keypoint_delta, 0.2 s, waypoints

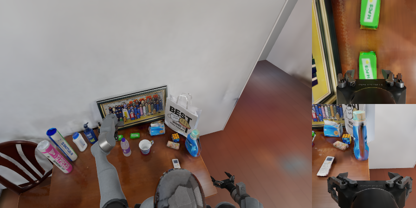R 390 1129 405, -23 57 79, 96 2 26, 102. L -363 1271 779, -3 99 14, 18 14 -97, 71. Camera 1297, -1 73 68, 100 2 0

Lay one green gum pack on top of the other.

L500509501496496533509505467
